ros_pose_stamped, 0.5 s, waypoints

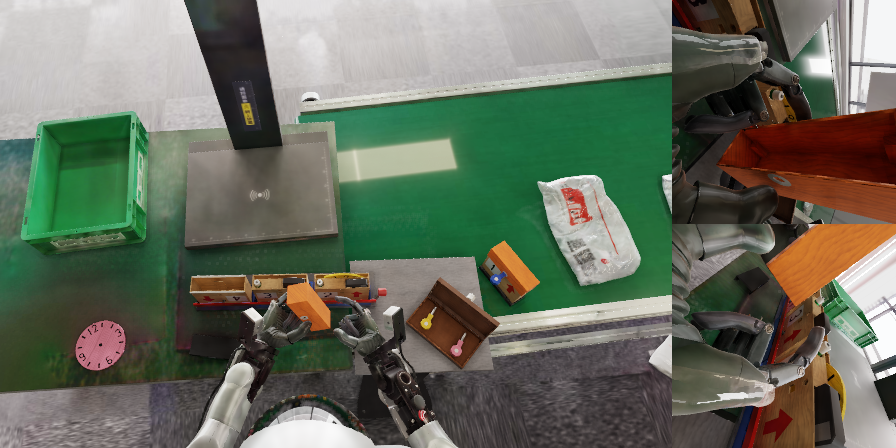R 366 -45 174, 9 89 44, 98 0 -22, 71, tips 23 100 125, 22 183 122, 2 108 56, -15 114 66, -36 110 60. L 375 38 216, 6 -95 31, -100 -6 1, 46, tips 21 -107 127, 23 -164 128, 2 -109 60, -15 -115 69, -37 -114 64. Camera 73 -34 1300, 43 -1 -90, -3 -100 -1
right_pose: {position: {x: 0.3657, y: -0.0448, z: 0.1744}, orientation: {x: -0.433, y: -0.304, z: -0.558, w: 0.640}}
right_gripper: {position: 0.0711}
right_thumb: {thumb_x: 0.0226, thumb_y: 0.1003, thumb_z: 0.1252}
right_index: {index_x: 0.0219, index_y: 0.1832, index_z: 0.1220}
right_middle: {middle_x: 0.0018, middle_y: 0.1076, middle_z: 0.0562}
right_ring: {ring_x: -0.0149, ring_y: 0.1143, ring_z: 0.0657}
right_little: {little_x: -0.0360, little_y: 0.1099, little_z: 0.0604}
left_pose: {position: {x: 0.3754, y: 0.0380, z: 0.2164}, orientation: {x: 0.432, y: -0.399, z: 0.587, w: 0.556}}
left_gripper: {position: 0.0461}
left_thumb: {thumb_x: 0.0213, thumb_y: -0.1068, thumb_z: 0.1269}
left_index: {index_x: 0.0226, index_y: -0.1644, index_z: 0.1276}
left_middle: {middle_x: 0.0017, middle_y: -0.1091, middle_z: 0.0602}
left_ring: {ring_x: -0.0148, ring_y: -0.1149, ring_z: 0.0687}
left_little: {little_x: -0.0369, little_y: -0.1143, little_z: 0.0644}

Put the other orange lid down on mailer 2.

right_pose: {position: {x: 0.3649, y: -0.0108, z: 0.1720}, orientation: {x: -0.434, y: -0.311, z: -0.563, w: 0.631}}
right_gripper: {position: 0.0731}
right_thumb: {thumb_x: 0.0226, thumb_y: 0.1011, thumb_z: 0.1248}
right_index: {index_x: 0.0219, index_y: 0.1827, index_z: 0.1221}
left_pose: {position: {x: 0.3755, y: 0.0378, z: 0.2163}, orientation: {x: 0.432, y: -0.399, z: 0.587, w: 0.556}}
left_gripper: {position: 0.0000}
left_thumb: {thumb_x: 0.0213, thumb_y: -0.1066, thumb_z: 0.1270}
left_index: {index_x: 0.0226, index_y: -0.1643, index_z: 0.1276}
left_middle: {middle_x: 0.0017, middle_y: -0.1091, middle_z: 0.0601}
